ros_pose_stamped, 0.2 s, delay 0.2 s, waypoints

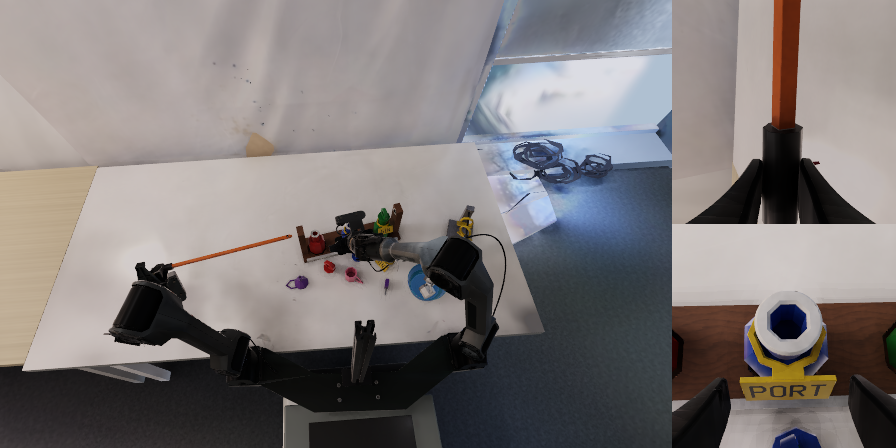R 337 -23 66, 55 8 -83, 19 -98 3, 69. L 250 536 119, 90 8 -43, -43 -10 -90, 20. Camera -183 39 1031, 52 -1 -86, -6 -100 -3
right_pose: {position: {x: 0.3372, y: -0.0228, z: 0.0663}, orientation: {x: -0.952, y: -0.095, z: -0.290, w: 0.015}}
right_gripper: {position: 0.0689}
left_pose: {position: {x: 0.2502, y: 0.5364, z: 0.1188}, orientation: {x: -0.642, y: 0.553, z: -0.369, w: 0.383}}
left_gripper: {position: 0.0203}

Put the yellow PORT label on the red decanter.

right_pose: {position: {x: 0.3407, y: -0.0208, z: 0.0661}, orientation: {x: -0.952, y: -0.094, z: -0.290, w: 0.019}}
right_gripper: {position: 0.0552}
left_pose: {position: {x: 0.2506, y: 0.5365, z: 0.1191}, orientation: {x: -0.642, y: 0.552, z: -0.370, w: 0.382}}
left_gripper: {position: 0.0000}
